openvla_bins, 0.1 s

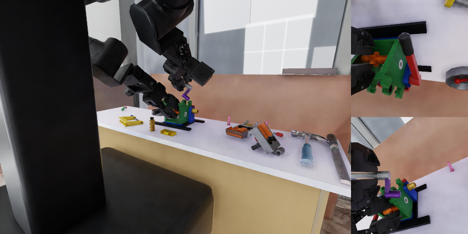R 36 -129 700, 21 27 94, -66 75 -7, 13. L 2 -22 771, 61 48 63, 33 -88 34, 16. Camera 231, 0 -97 -25

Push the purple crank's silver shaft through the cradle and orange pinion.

128 128 128 128 128 128 0 129 128 130 128 128 128 0
